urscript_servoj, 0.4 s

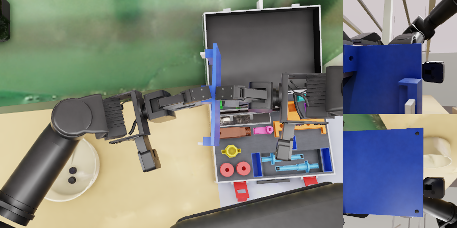R joints -87 -64 138 -122 41 2 -26, 307 -68 239, 28 93 -26, 0 27 96, 107. L joints -23 34 -53 -86 -69 -48 38, 310 -48 266, 0 -97 26, -1 -26 -97, 34. Camera 190 50 904, 15 -3 -99, -22 -98 0
servoj([-1.5151, -1.1157, 2.4122, -2.1320, 0.7116, 0.0367, -0.4452]) # right
rq_move(0) # right
servoj([-0.3988, 0.5965, -0.9213, -1.4996, -1.1962, -0.8411, 0.6566]) # left
rq_move(175) # left

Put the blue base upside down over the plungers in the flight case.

servoj([-1.5111, -1.1165, 2.4104, -2.1363, 0.7093, 0.0476, -0.4402]) # right
rq_move(98) # right
rq_move(255) # left
